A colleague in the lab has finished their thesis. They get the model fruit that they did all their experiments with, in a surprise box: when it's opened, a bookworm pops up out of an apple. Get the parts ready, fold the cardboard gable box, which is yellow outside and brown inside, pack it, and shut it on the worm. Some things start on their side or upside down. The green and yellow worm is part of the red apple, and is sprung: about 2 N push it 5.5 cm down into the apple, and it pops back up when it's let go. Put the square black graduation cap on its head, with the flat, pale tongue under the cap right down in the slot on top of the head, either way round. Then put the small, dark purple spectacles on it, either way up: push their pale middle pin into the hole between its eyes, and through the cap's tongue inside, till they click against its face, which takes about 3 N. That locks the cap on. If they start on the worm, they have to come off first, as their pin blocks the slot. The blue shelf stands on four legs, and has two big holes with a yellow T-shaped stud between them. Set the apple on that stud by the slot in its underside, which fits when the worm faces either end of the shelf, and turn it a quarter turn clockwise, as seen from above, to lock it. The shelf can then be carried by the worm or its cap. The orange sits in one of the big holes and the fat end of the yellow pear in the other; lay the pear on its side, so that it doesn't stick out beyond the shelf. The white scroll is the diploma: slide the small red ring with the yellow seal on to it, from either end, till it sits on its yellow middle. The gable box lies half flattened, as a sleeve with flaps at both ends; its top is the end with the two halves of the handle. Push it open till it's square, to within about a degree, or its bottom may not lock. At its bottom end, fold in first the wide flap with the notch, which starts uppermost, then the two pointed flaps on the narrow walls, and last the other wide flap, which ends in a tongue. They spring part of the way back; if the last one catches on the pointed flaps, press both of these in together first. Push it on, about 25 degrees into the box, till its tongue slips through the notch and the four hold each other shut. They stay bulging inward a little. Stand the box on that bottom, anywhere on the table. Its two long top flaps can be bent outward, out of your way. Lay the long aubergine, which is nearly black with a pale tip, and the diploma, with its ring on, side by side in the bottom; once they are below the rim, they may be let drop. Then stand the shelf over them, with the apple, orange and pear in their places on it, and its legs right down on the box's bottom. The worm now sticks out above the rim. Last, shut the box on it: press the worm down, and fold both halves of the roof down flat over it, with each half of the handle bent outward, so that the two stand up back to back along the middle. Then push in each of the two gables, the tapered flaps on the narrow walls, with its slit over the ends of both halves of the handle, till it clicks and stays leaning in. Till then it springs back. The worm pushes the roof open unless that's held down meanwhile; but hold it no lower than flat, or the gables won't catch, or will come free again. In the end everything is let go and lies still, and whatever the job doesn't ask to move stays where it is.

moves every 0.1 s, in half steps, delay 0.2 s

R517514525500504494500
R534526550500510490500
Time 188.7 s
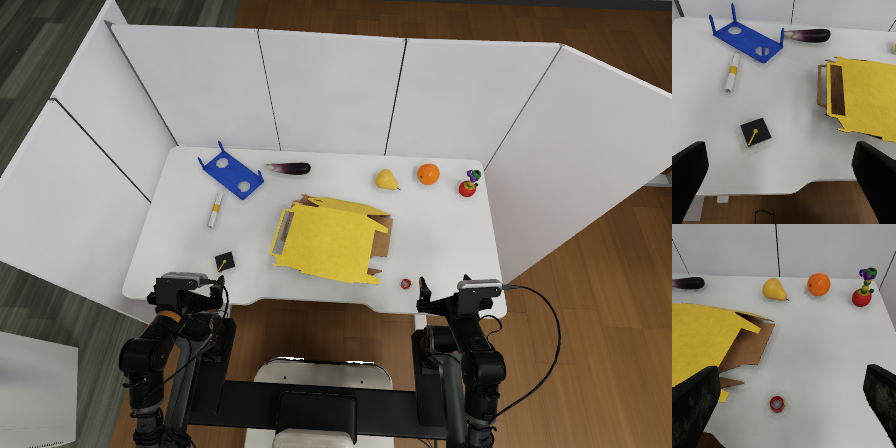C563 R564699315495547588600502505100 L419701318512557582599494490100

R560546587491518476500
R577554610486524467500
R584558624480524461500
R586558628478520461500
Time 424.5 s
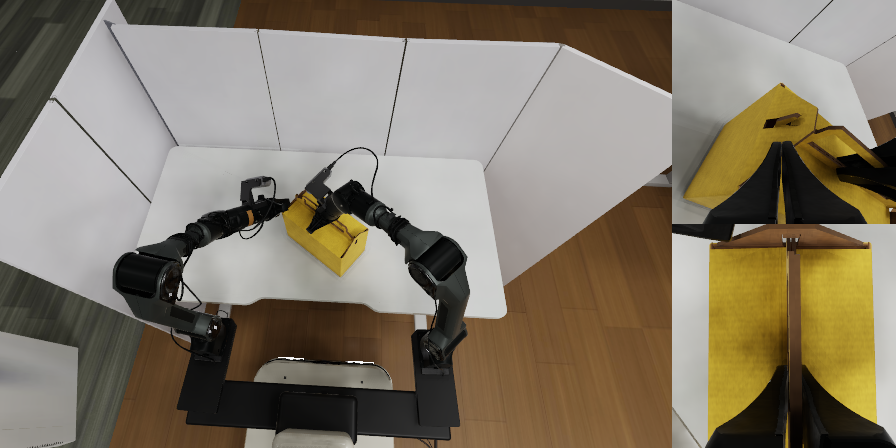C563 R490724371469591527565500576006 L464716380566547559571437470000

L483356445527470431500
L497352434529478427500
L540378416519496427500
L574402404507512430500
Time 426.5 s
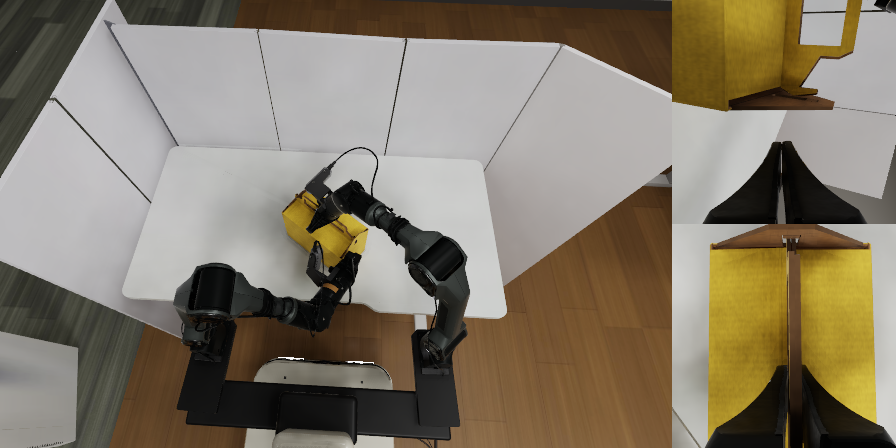C563 R490724372469591527565500576006 L515723340549535580518406530000

L502492508
L502494508
L502494506
L502496504
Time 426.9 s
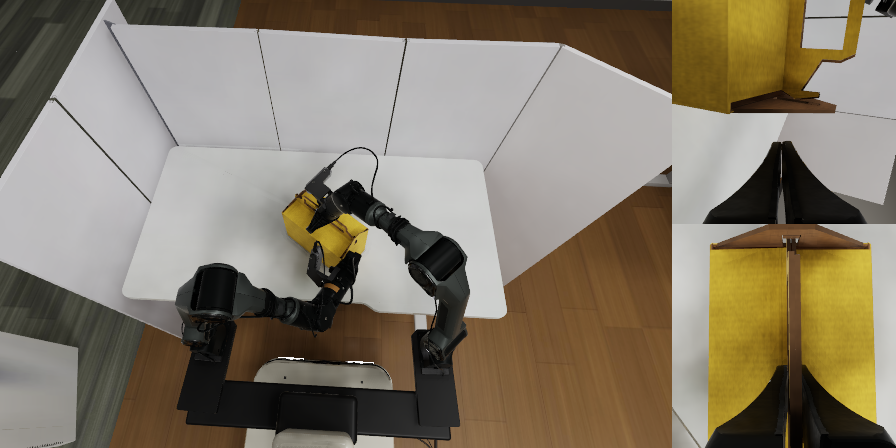C563 R490724372469591527565500576006 L515722340547534581518406530000

hold
hold
hold
hold
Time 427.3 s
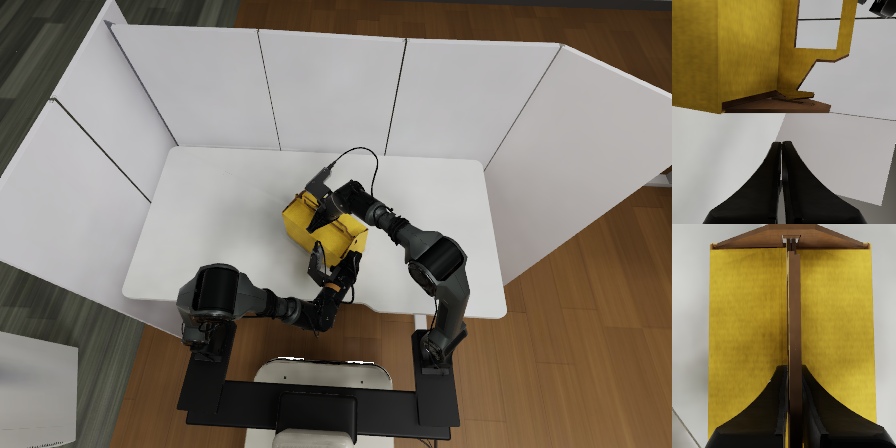C563 R490724372469591527565500576006 L516722341547534582517406529000

L491498516
L482496533
L474496535
L469496531
L471498523
L473500519
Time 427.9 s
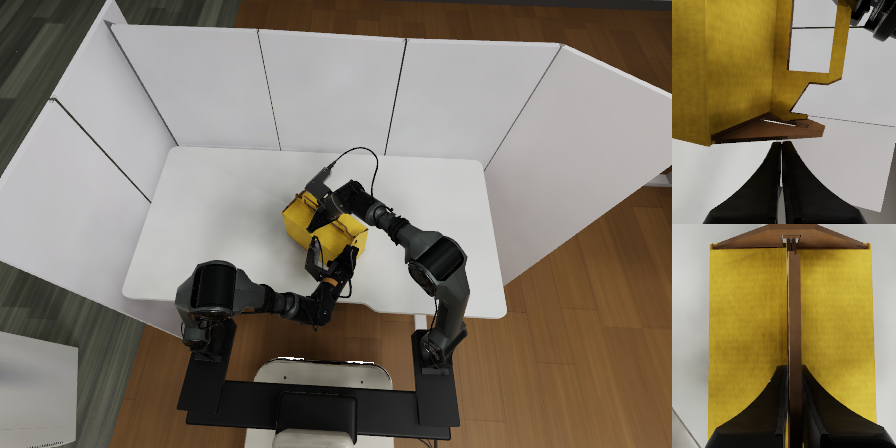C563 R490724372469591527565500576006 L512721346546533583517406528000

L477500517
R504504496 L479500515
R506506496 L483500513
R506506496 L483502513
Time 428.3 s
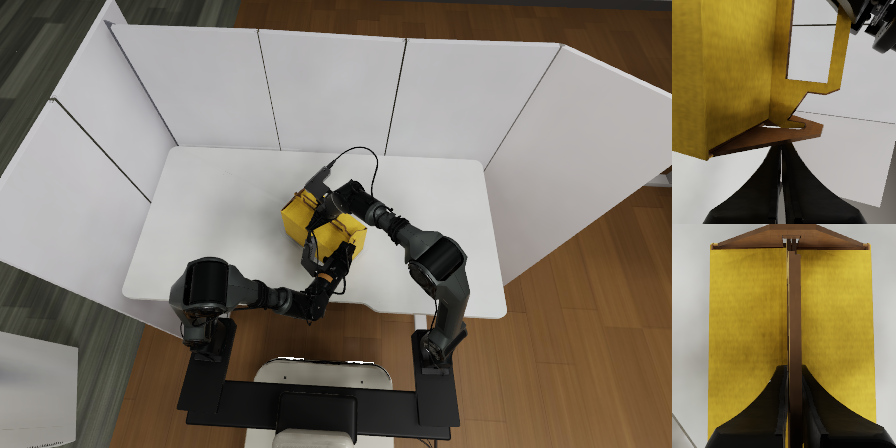C563 R489724372467590528565500576006 L512721346549534580518406528000

R506506496 L483502513
R506506496 L481500513
R506504496 L483502513
R506504496 L485502513
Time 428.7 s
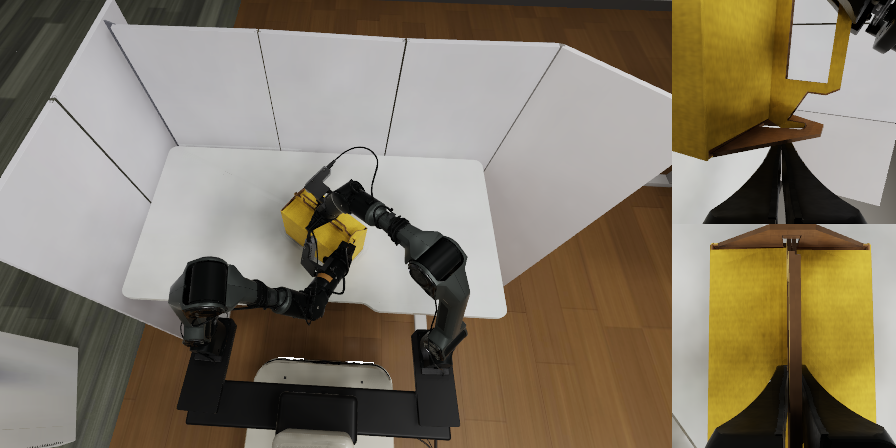C563 R489724372467590528565500576006 L511721346550534580518406529000

R504504496 L486502511
R504504496 L488500511
R502504496 L488500511
R502504496 L488500511
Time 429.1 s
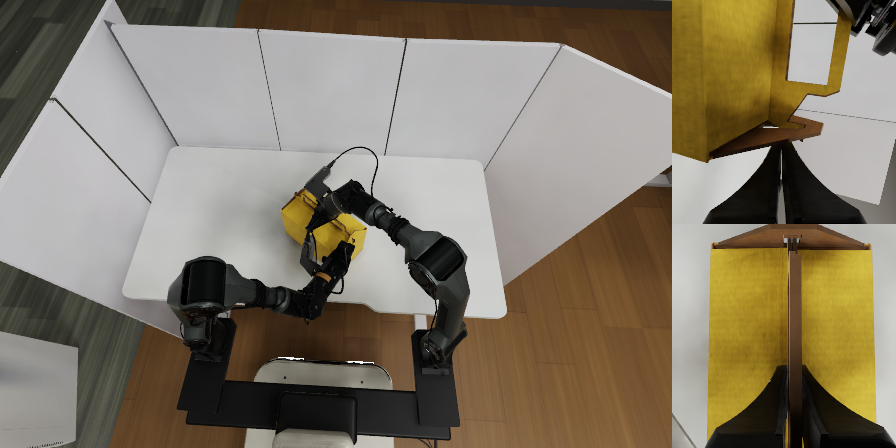C563 R489724372467590529565500576006 L511721346550534580518406529000

R504506496 L488500511
R504510496 L488500511
R504512496 L488500511
R504514496 L488500511
R506514494 L488500511
R506514494 L486500511
R506514494 L486500511
R506514492 L488500511
R506514492 L488500511
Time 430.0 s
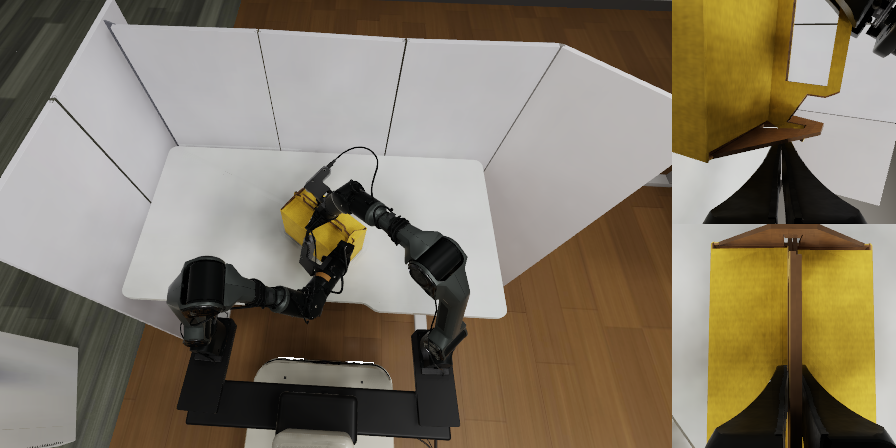C563 R489724373467590529565500576006 L511721347550534580518406529000

R506514492 L488500511
R506514492 L488500511
R506514492 L488500511
R506514492 L488500511
R508514494 L488500511
R508514494 L488500511
R506514492 L488500511
R506514492 L500500502
R506514492 L510500494
R506516492 L517500487
R506514494 L525500481
R504510496 L523500483
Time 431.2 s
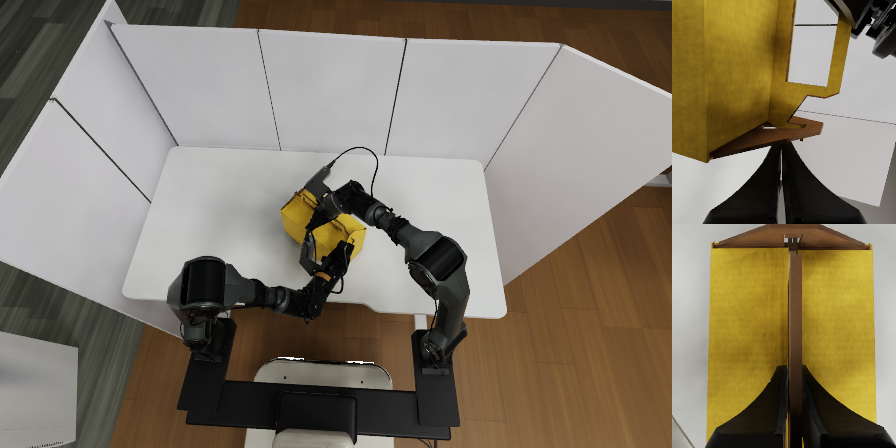C563 R489724372467590528565500576006 L511721346548534581517406529000

R502506498 L519498483
R500506498 L519498483
R500506498 L519500483
R500506498 L519500485
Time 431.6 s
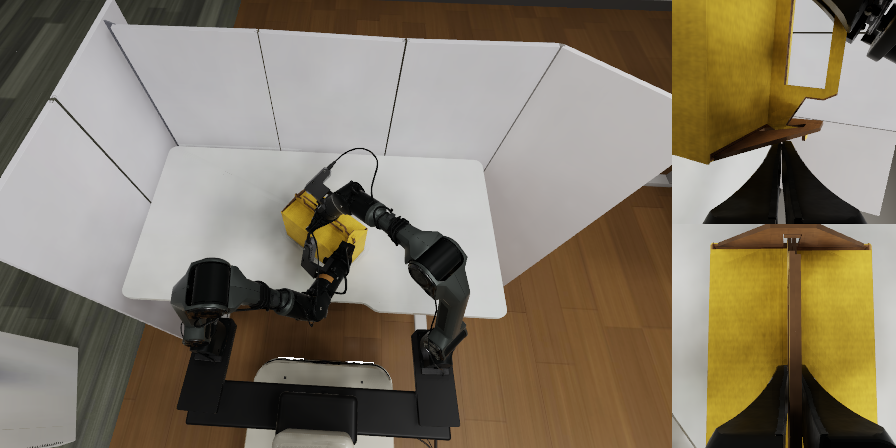C563 R490725372468590528565499576006 L511721347545534582517406530000

R502504500 L519498485
R502504500 L515498485
R500504500 L513500487
L510500492
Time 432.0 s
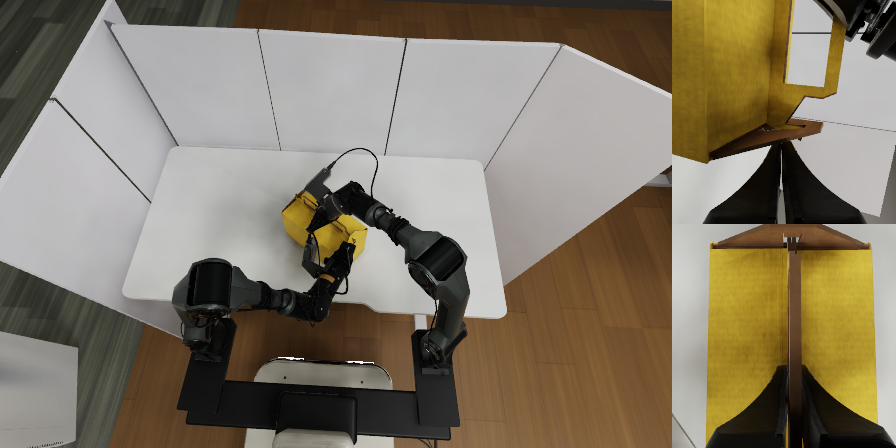C563 R490725372468590528565499576006 L512721346546534582517406529000

L506500496
L504500498
hold
hold
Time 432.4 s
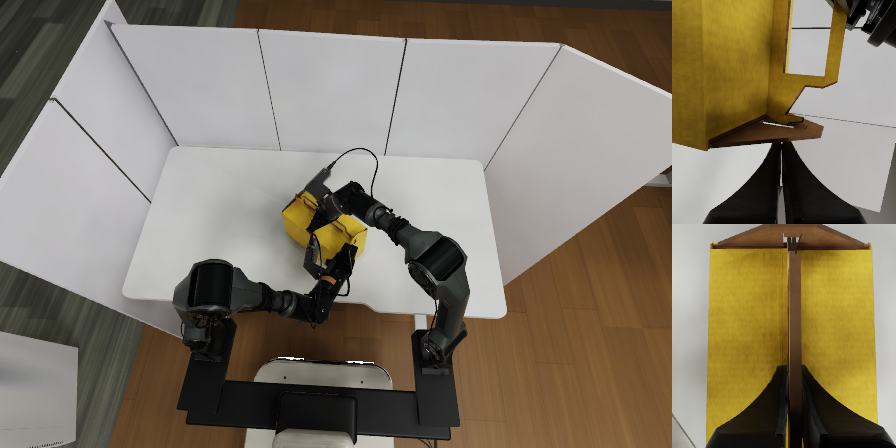C563 R490725372468590528565499576006 L513721345546533582517406529000

R500506500 L502500500
R500508500 L504500502
R500508500 L504498504
R500508500 L502498506
R500506500 L495500512
R500506500 L489500515
R500506500 L483500519
R500504500 L475502521
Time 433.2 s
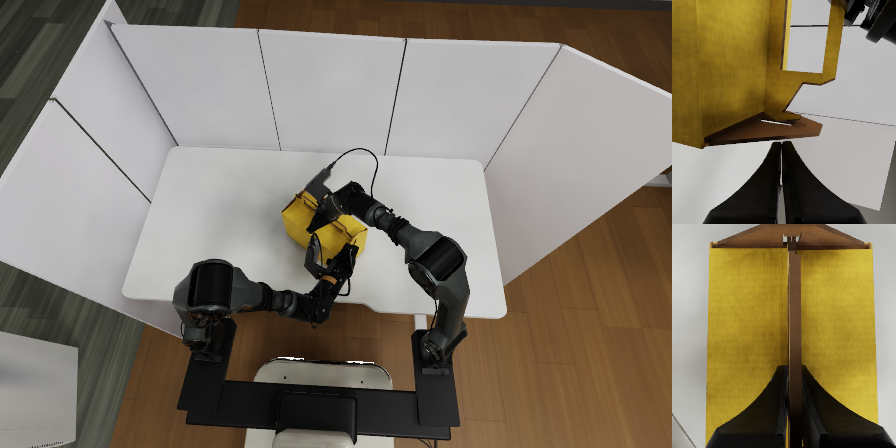C563 R490725372468590528565499576006 L514721346547533582517406529000

L473500521
L471500521
L477500517
L482500511
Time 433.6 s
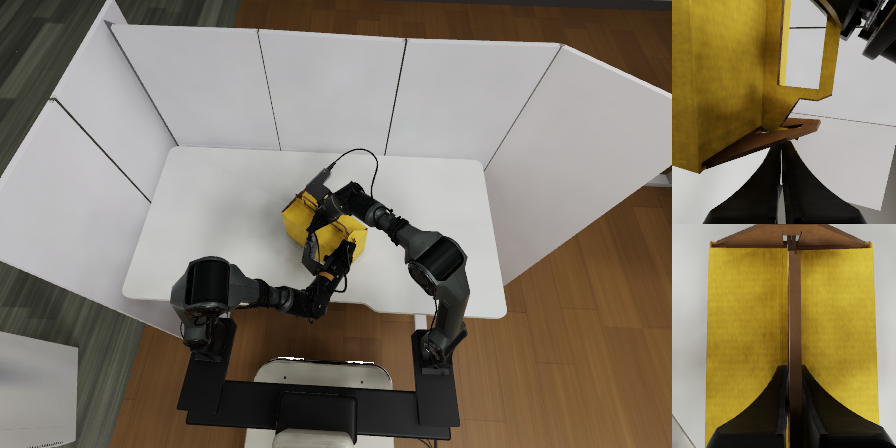C563 R490725372468590528565499576005 L511721348548534581518406528000

L488500507
L490500504
L490500504
L488500505
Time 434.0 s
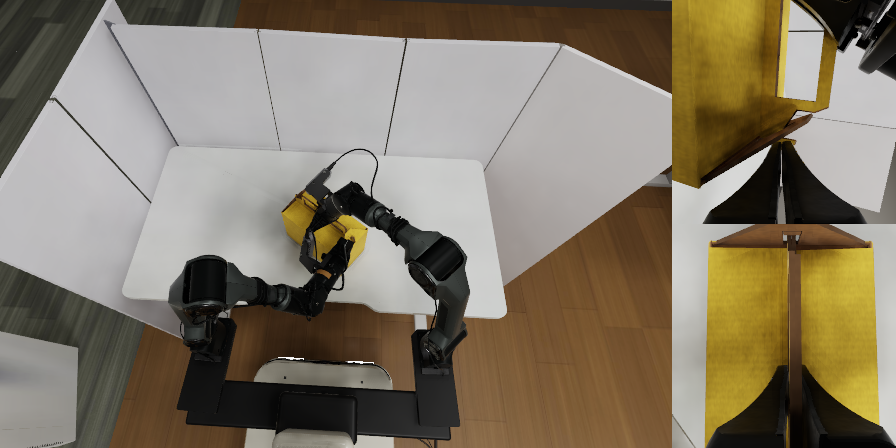C563 R490725372468591528565499576005 L510721349548533581518406528000

L490502504
L494502502
L496502502
L496502502
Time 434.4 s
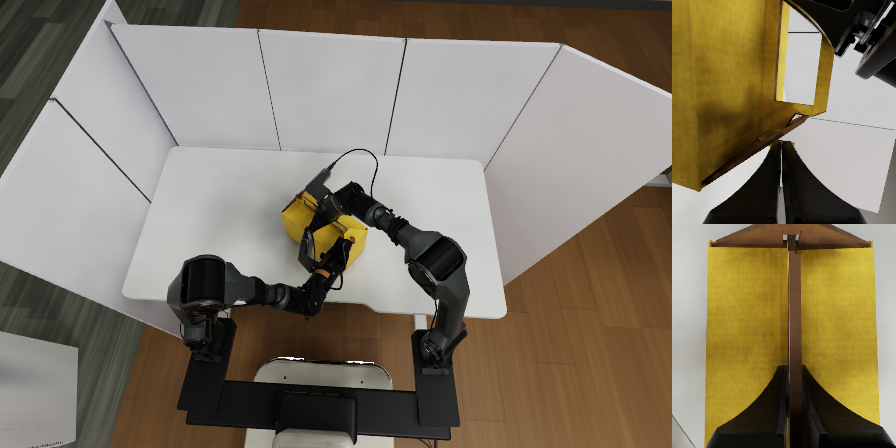C563 R490725372468591528565499576005 L510721349548533581517406529000

L496502502
L496502502
L498502502
L498502502
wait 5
L509500488
L519498473
R500500500500500500525 L522490453
R500500500500500500525 L523484439
R500472500500498500514 L512468425
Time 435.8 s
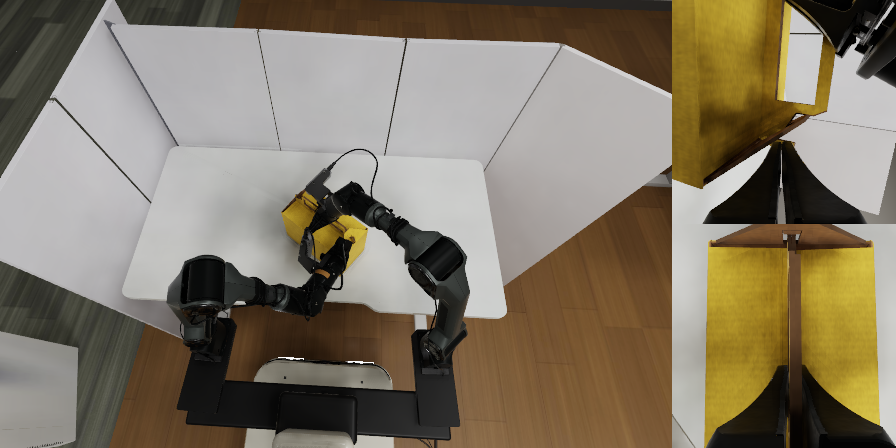C563 R490726372468591528565500576016 L509721347546535582517406530000

R500444500 L498458418
R502420500 L488450414
R500402502506498504500 L482446413
R510388494508498508500 L487462441
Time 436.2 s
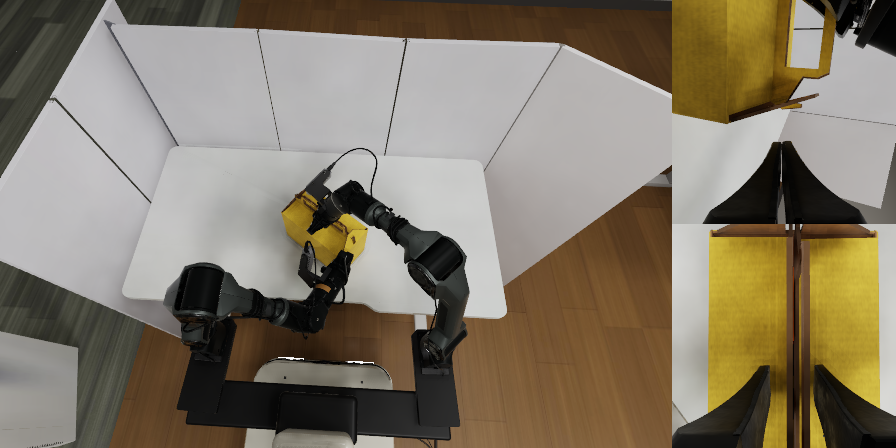C563 R491723370471593524564500577030 L509717336546535582518406530000

R521378485510498510500 L494476466
R535378474513498511500 L503486484
R543380470513500511500 L505488488
R531410479510500510500 L507488488
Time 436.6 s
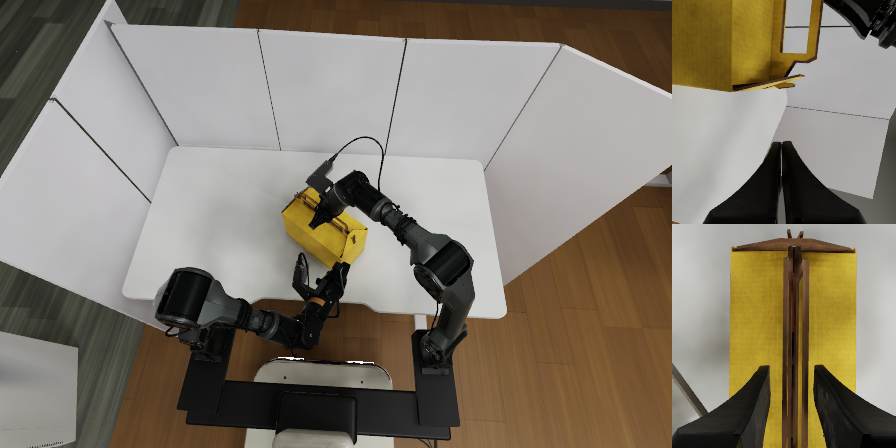C563 R494710368470592525563500578030 L507714330545534582517406530000

R515444487506500508500 L507488488
R504468498506500506500 L506490490
R498474500506500506500 L506492494
R498472502506500506500 L506494496
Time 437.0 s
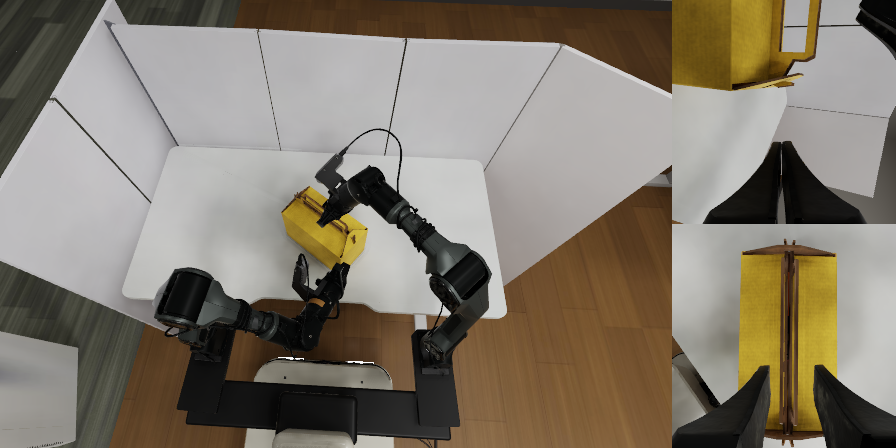C563 R498702365468591527563499577030 L507713329546534582518406529000

R498472502506500508500 L504496498
R498474502506500506500 L504496498
R496480502504500506500
R496488504
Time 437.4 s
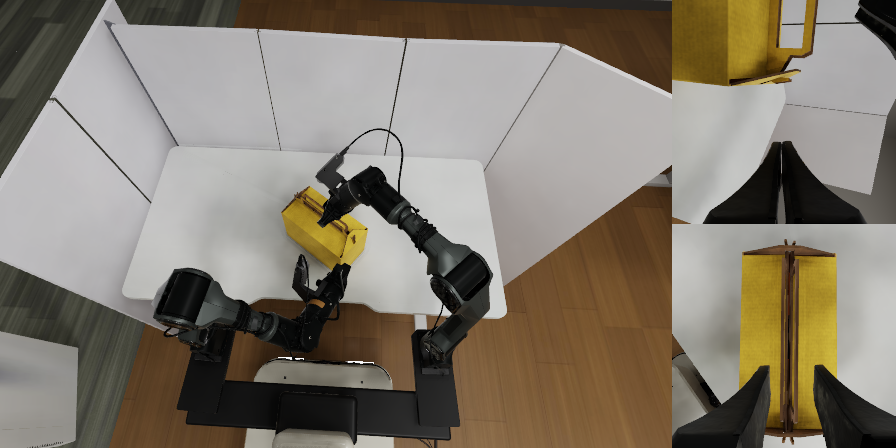C563 R498700365467590528563499577030 L507712329547533582517406528000

R496492504
R498494504
R498496504
R498498502
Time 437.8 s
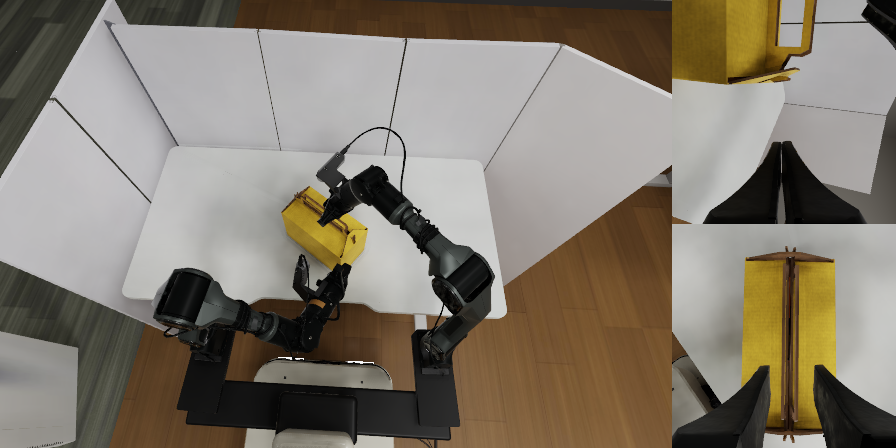C563 R498699365466590528563500577030 L508712328547533582517406528000

hold
hold
hold
hold
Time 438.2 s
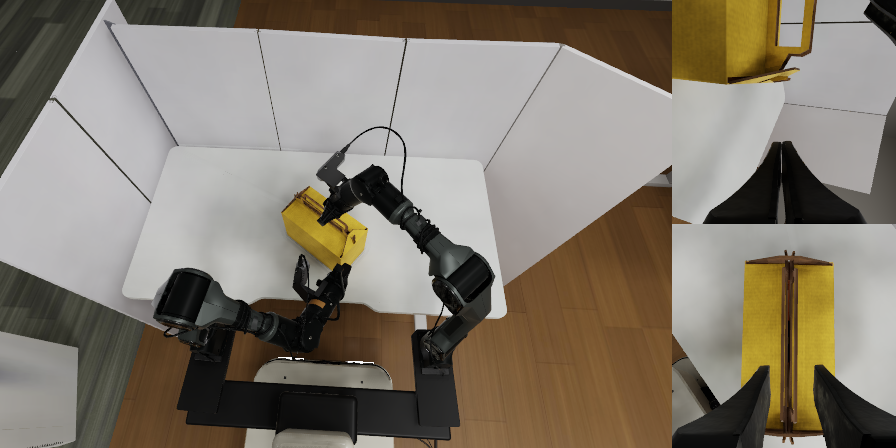C563 R498699365466589529563499577030 L508712328547533582517406528000

L500500500500500500540
L500500500500500500540
L500500500500502500539
L500500500500500500518
L500502500498500500505
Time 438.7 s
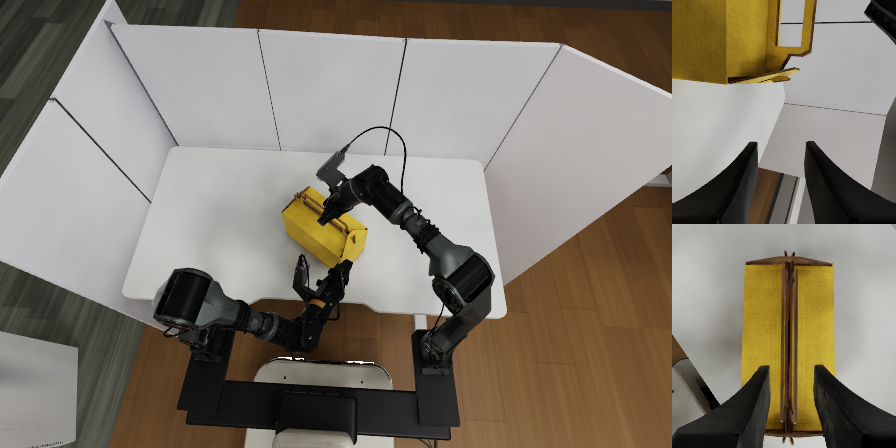C563 R498699365465589529563499577030 L508712328547533582517406528044

hold
hold
hold
hold
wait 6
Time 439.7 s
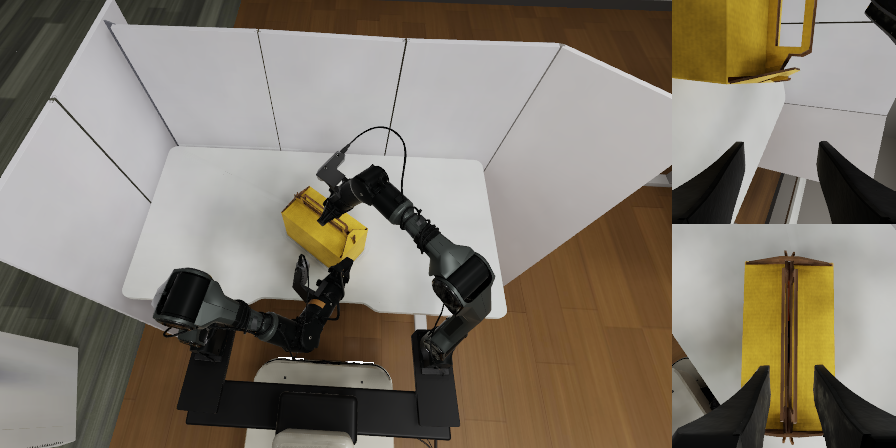C563 R498699365465589529563499577030 L508712328547534582517406529049

hold
hold
hold
hold
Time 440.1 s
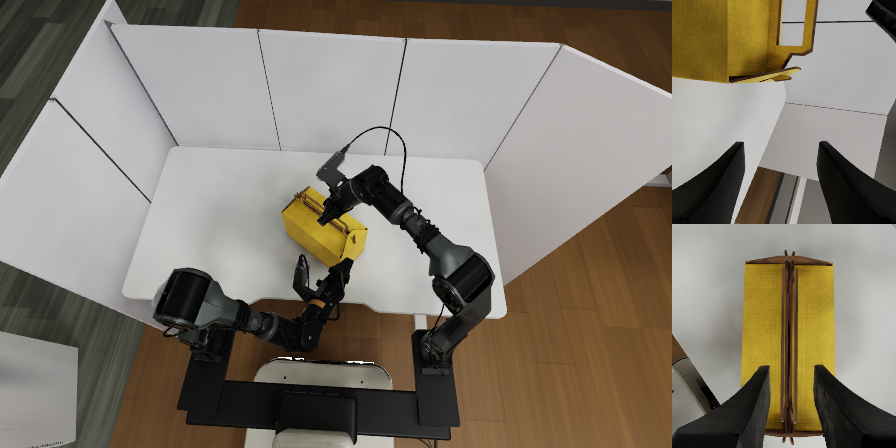C563 R498699365466589529563499577030 L508712328547534582517406529049

hold
hold
hold
hold
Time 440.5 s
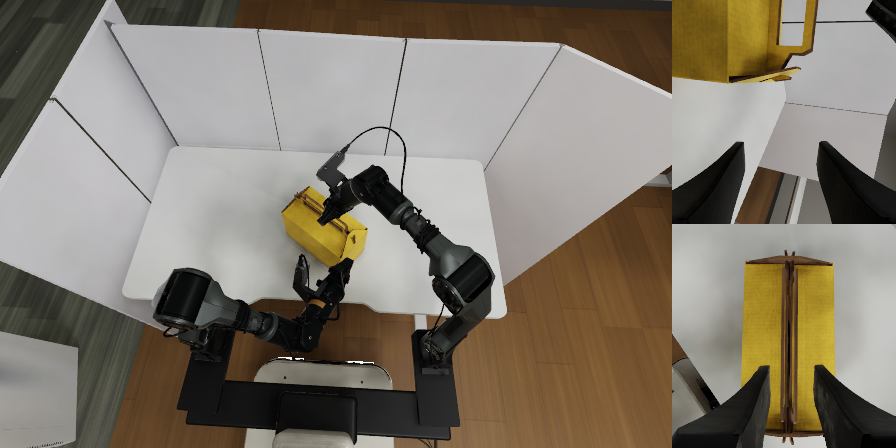C563 R498699365466589529563499577030 L508712328547534582517406529049

done
